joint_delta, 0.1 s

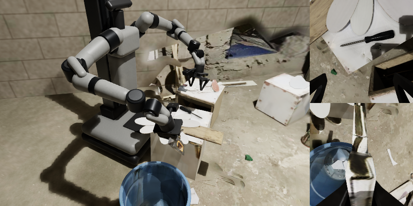R joints -28 75 -22 -99 3 -9 -71, 525 -339 522, 16 34 -93, 97 13 22, 22. L joints -42 66 -47 -124 -12 10 -70, 462 135 508, 5 -26 -96, -86 48 -17, 89. Torso joints 200. Base. Camera 723 -850 1064, -40 72 -56, 87 48 0

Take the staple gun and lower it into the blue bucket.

R500501494499475543494478 L503504495494479487511501
